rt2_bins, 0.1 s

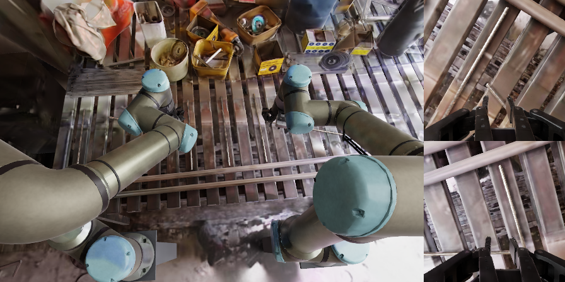R 452 -235 70, 0 0 -100, 28 96 0, 31. L 465 186 72, 0 0 -100, -51 86 0, 30. Camera 13 50 976, 39 -3 -92, -7 -100 0

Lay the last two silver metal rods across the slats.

0 128 128 128 128 128 128 165 134 144 127 128 128 156 166
